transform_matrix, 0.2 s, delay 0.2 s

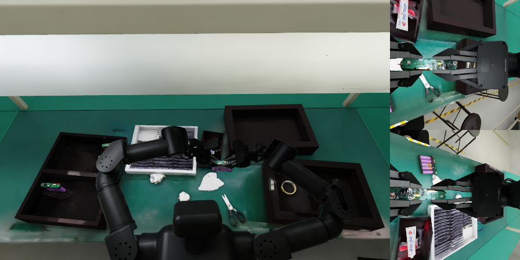R 395 -161 340, 6 70 -71, 100 -7 1, 22. L 399 -104 339, -4 -64 -77, -100 8 -1, 21. Camera -94 1 1337, 57 0 -82, -1 -100 0
right matrix: 0.048 0.997 0.058 0.395 0.706 -0.075 0.704 -0.161 0.706 0.007 -0.708 0.340; gripper: 0.022
left matrix: -0.061 -0.997 -0.044 0.399 -0.765 0.075 -0.640 -0.104 0.642 -0.006 -0.767 0.339; gripper: 0.021

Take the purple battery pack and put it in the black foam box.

right matrix: 0.048 0.997 0.058 0.394 0.706 -0.074 0.704 -0.161 0.706 0.007 -0.708 0.341; gripper: 0.005
left matrix: -0.053 -0.998 -0.042 0.400 -0.768 0.067 -0.637 -0.104 0.639 -0.002 -0.769 0.340; gripper: 0.089
